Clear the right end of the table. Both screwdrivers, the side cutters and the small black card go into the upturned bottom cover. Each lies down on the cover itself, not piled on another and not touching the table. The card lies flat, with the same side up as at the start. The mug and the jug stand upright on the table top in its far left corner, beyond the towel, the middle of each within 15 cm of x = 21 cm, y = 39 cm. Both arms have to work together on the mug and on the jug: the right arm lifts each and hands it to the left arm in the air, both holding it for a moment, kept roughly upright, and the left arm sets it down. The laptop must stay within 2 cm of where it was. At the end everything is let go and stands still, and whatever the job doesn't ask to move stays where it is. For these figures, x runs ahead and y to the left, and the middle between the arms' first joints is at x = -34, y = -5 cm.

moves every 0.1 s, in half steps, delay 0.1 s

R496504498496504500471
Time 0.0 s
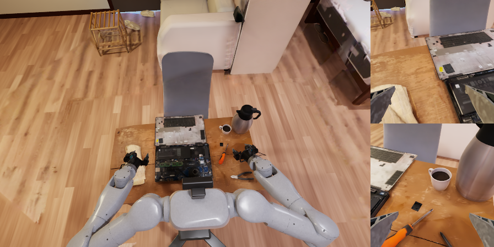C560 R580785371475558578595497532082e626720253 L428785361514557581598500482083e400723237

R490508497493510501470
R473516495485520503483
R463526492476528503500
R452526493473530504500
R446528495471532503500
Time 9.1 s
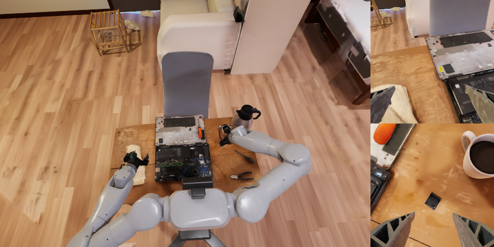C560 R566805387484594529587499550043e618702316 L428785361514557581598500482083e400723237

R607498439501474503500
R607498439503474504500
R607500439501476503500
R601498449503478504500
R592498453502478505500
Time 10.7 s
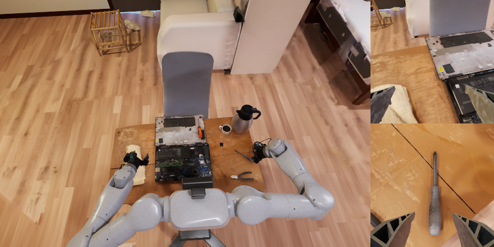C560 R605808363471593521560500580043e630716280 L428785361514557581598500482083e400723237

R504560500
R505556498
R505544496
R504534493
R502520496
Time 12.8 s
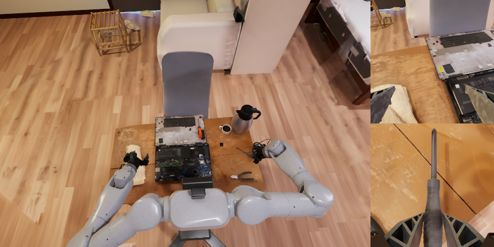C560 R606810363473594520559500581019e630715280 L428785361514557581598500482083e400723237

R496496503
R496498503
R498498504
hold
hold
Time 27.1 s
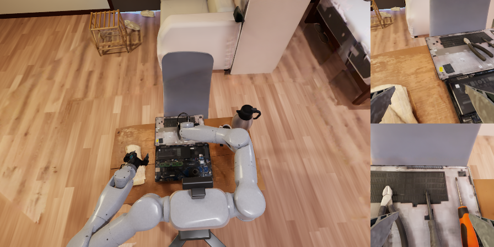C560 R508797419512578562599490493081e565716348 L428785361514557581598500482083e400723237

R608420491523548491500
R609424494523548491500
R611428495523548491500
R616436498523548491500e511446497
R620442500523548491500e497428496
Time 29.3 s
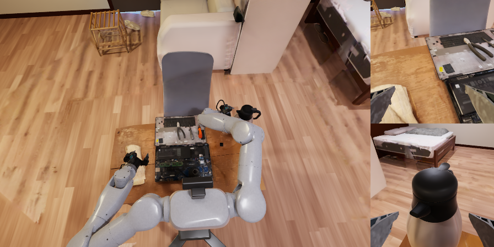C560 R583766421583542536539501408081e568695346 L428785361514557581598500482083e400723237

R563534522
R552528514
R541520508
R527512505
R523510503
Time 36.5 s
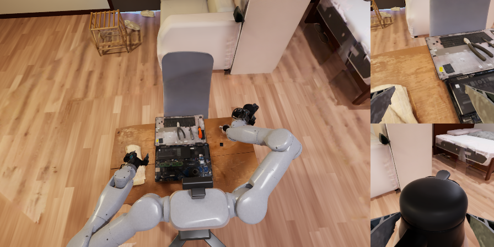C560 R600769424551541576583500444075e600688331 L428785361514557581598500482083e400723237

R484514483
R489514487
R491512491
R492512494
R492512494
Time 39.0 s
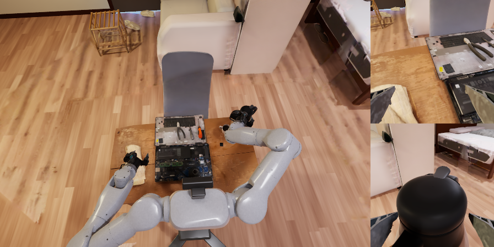C560 R596771422549542576584501445081e600688331 L428785361514557581598500482083e400723237

R508500497
R507500499
R502498492
R497496485500504500500
R480494478500512500500
R467492476500518500500
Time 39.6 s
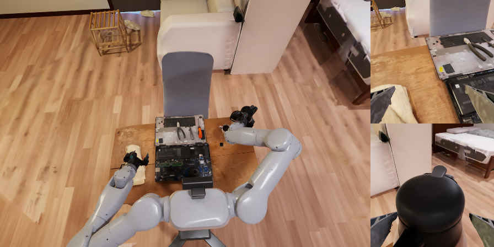C560 R597771420551542575583500444082e600687331 L428785361514557581598500482083e400723237

R448492486500526500500
R439494495499534502500
R431492507502536501500
R435494507503536499500
R449498507502524501500
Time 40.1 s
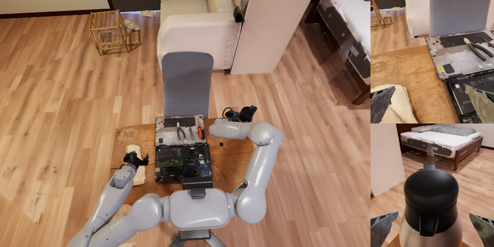C560 R588768415574542552558500418082e583688340 L428785361514557581598500482083e400723237

R462500507502512501500
R479500505e465498506
R485502503e478494504
R492494507
R492496507
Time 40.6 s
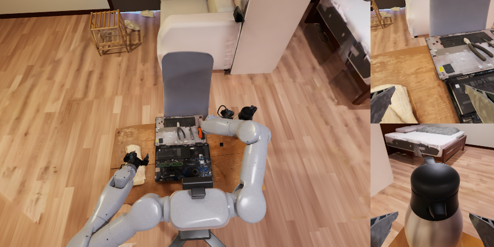C560 R583769415579542544549500413082e573690344 L428785361514557581598500482083e400723237

R493496505
R493496505
R495498504
R495500502
hold
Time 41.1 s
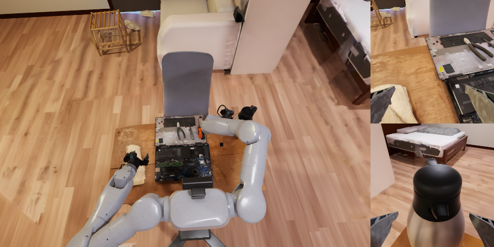C560 R583768416578542545550500413082e573690344 L428785361514557581598500482083e400723237

hold
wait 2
R514506498500494500500
R527510496500486500500
R546514502498490499500
R554516513498494499500
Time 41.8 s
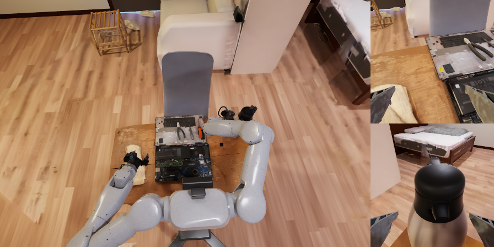C560 R584769416575542550555501417082e576689343 L428785361514557581598500482083e400723237

R552516521
R549516519
R536510514
R527508509
R520506508
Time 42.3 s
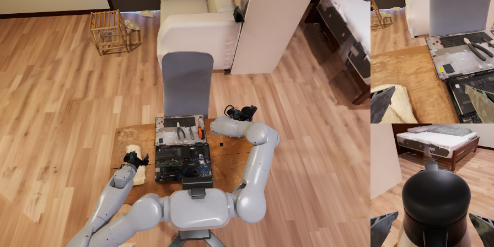C560 R594772421574542553558500419082e582692342 L428785361514557581598500482083e400723237

R519506508
R513504505
R510504503
R506502501500500500460
R506502501500500500460
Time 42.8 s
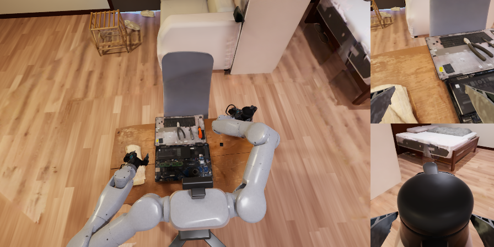C560 R597773423574542552558500418081e583693342 L428785361514557581598500482083e400723237

R504502500500500500460
R504502500500500500460
R503502499500500500460
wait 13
R504502500
R506500501
R511498506
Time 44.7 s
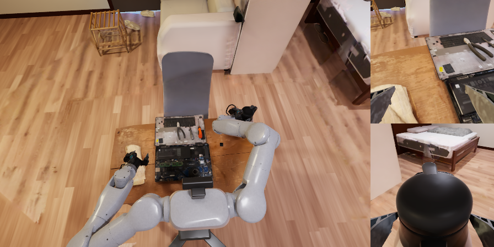C560 R597773423574542553558500419080e583693342 L428785361514557581598500482083e400723237

R516496508
R519492510
R519488510
R518478509
R518470509
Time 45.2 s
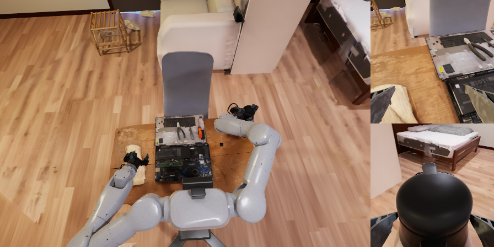C560 R600773424573543553559499419080e585693341 L428785361514557581598500482083e400723237

R513458509
R507448513
R502452514506502501490
R502460513506502501490
R502470510
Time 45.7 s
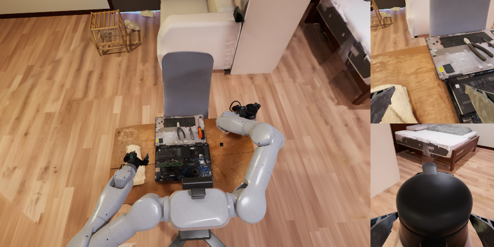C560 R602768425574544551558498418080e586690340 L428785361514557581598500482083e400723237

R502474510505500498490
R500478509
R499478511
R499478511505500498490
R499478511507500499490
R499482511
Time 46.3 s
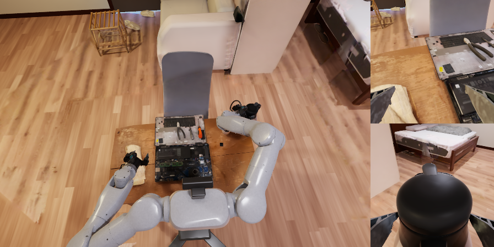C560 R602767425574543551558499418080e587690340 L428785361514557581598500482083e400723237

R499488506
R500494504
R501496503
hold
hold
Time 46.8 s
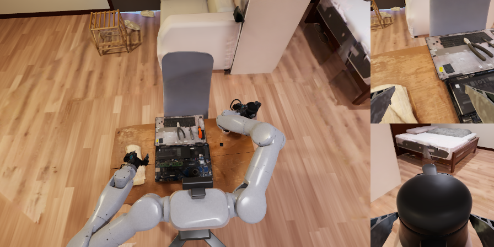C560 R602765426574542552558500418080e587689339 L428785361514557581598500482083e400723237

hold
R499492497500496500490
R498484495500492500490
R498466486500484500490
R500454478498476499490 Le512524490
R496448473499472502490 Le513528489
R492450473499470502490
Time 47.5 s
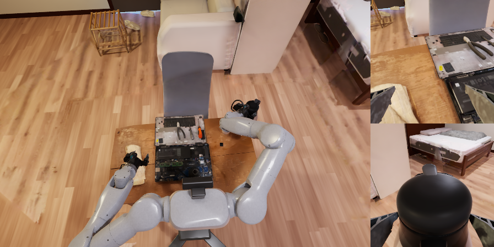C560 R601757423566542563569500428080e593682333 L428785361514557581598501482083e401725237

R477462475499468502490
R470472475501468503490
R456484477501464503490
R450492478499462502490 Le508518493
R446498478499462502490 Le508518493
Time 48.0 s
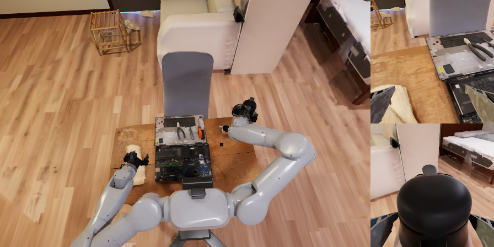C560 R593750418543542580588500453080e605675319 L428785361514557581598500482083e402726236

R446496478499464502490
R444496477499462502490
R443494479501462503490e538512457
R446494478501464503490e536516458
R446496478500464504490
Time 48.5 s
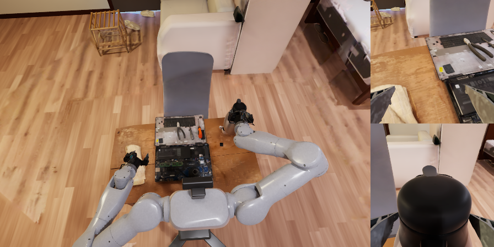C560 R578749413512543590599499487079e612675309 L428785361514557581598500482083e403728235

R445496480500462504490
R444494482501462503490
R446494483501464503490 L504498502505504498500
R444494482501464503490 L507494504510508494500
R446496483501464503490 L515490506520518488500
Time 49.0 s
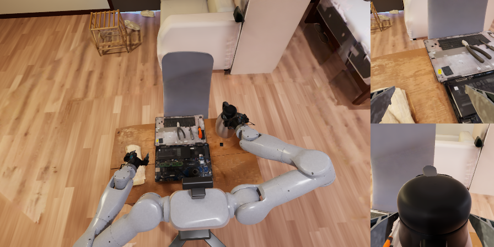C560 R564749408480543588597499523079e617677302 L429784362517554582598500480083e403729235

R449496485501464503490 L522484509531526484500
R449498485501464503490e508514497 L520488508534528482500e503520508
R448498484501464503490e507514504 L523484512538530479500e494528524
R447498486500464504490 L521482516538530479500
R443500484500462504490 L524482515537530481500
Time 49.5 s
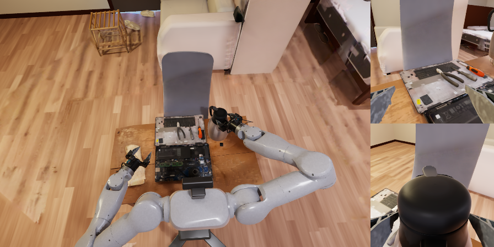C560 R550749403450543575583499555079e618678301 L436779364546522586589494454083e403733238

R445502485498462504490 L526480518536532483500
R442500485498464504490 L530478520532532485500
R442498485501464503490 L534470525523534494500
R439500484501462503490 L542464527515536501500
R436502480498462504490 L549454532507538513500
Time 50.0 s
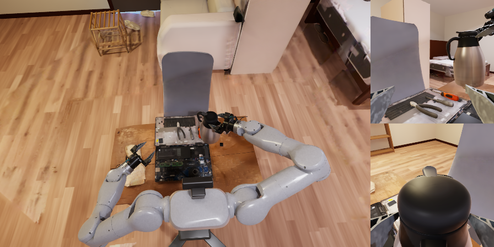C560 R536750399427544553559499581079e615679309 L445773368572494569569499428083e400741254

R432504478498462504490 L557452534498540521500
R425506474500462504490 L560444536493542530500
R420508472500462504490e468516553 L563442535490542533500
R414510466498462504490e462518555 L564436538491542534500
R410510464497462505490 L565434539492542532500
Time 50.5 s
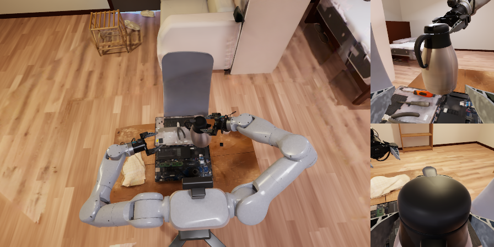C560 R522752393414544527530498595079e608679319 L459765374590514541541503409083e397740272

R410508464497464505490 L565434541492540528500
R413510463495466504490 L563436540493538526500
R434506475495476504490 L547450531497528519500
R453502482497484505490 L534462522499516511500
R474496493497494505490 L515484510499506506500e503474529
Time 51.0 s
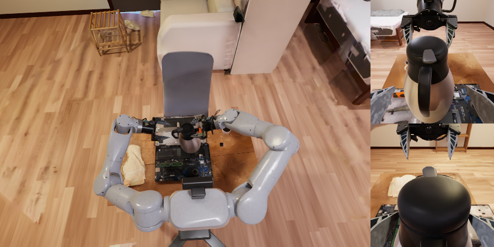C560 R503755384410544498498499600079e596682332 L474752381591541505506500400083e405740302

R486494497 L505492503e494480508
R491492500 L495502502
R491492500
R490492497
R490492497
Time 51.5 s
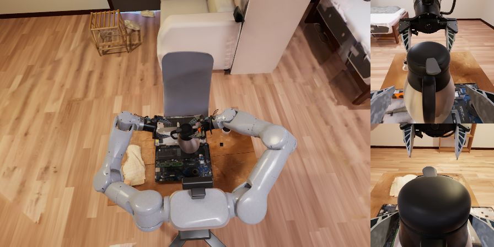C560 R501755384410544497496499600079e594683333 L476751382590543503504500400083e405737306

R493494496
R496498498
hold
hold
hold
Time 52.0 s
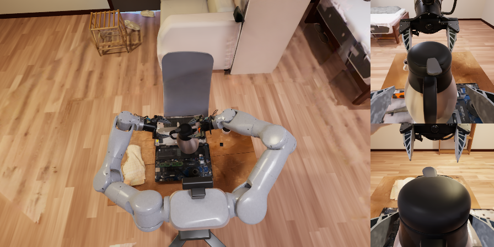C560 R500755384409542496496501600079e594683333 L476751382590543503504500400083e405737306

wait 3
L509504500
L516508499
L537516499
L555526499
L563530497e510506512
L564530495e510504512
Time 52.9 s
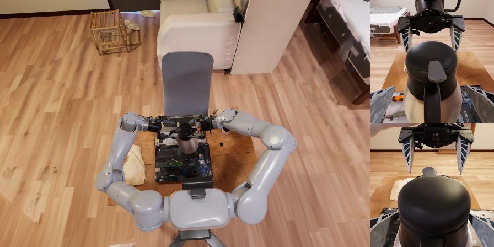C560 R500755384409542496496501600079e594683333 L483754383590542505505500400083e406739307

L547520496
L538510497
L528506499
L524504497
L517504498
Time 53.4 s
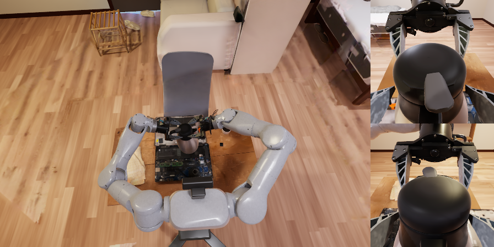C560 R500755384409542496496501600079e594683333 L493758383590543504504500400083e408740309

L513504498
L506502497501502498460
L504502497501502498460
L504502497498502499460e497492501
L504500497498502499460e496492503
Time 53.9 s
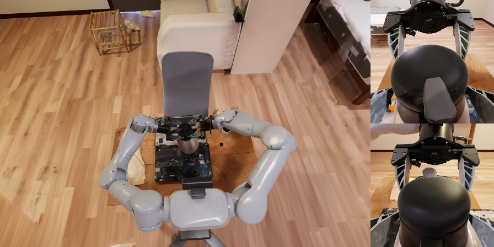C560 R500754384409542496496501600079e594684333 L494758383591542504504501400082e409740309

L504500497500502500460
L504500497
L504500497
L504500497
L504500497
L504500497
L502498496
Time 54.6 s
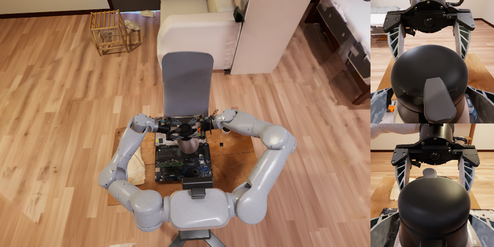C560 R500755384409542496496501600078e594684333 L494758383591542504504500400082e409739309

hold
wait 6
R498498499500500500514
R498498499500500500505
hold
R506510501 L501490503
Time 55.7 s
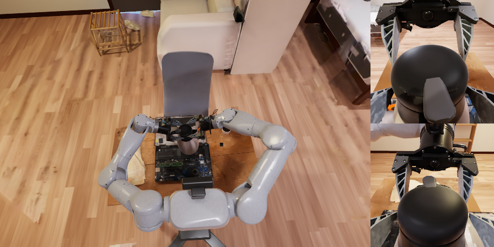C560 R499753383409541496496500600082e594683333 L494760383590543503503499400082e409740309

R506510501 L501490503
R506510501 L501490503
R515508501 L501490503
R524504501 L501490503
R546502502 L490494502
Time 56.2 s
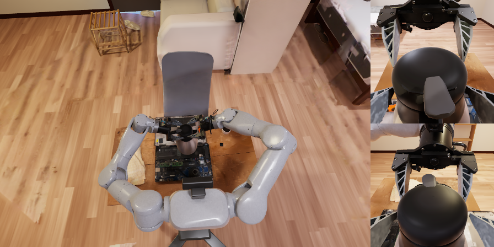C560 R501753384409541496496500600083e595683333 L494759383591542503503500400081e408739309

R564498502 L477498501500498500460
R590506504 L453498504499494502460
R605514503 L435494509500492500460
R614536510499506497500 L431498520500484500460
R616552516499508497500 L435500529499474502490
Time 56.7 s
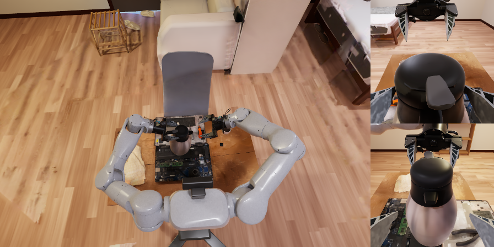C560 R520754385409542497497500600083e603686328 L486758382591542504505500400079e406738306

R611576520496516498500e540552485 L438502533499468502490
R606592526496522495500e533558488 L439502531500466500490
R601596528495530497500 L440504532500466500490
R600596530496534495500 L440506529499466502490
R601598523494540495500 L440504529501466503490
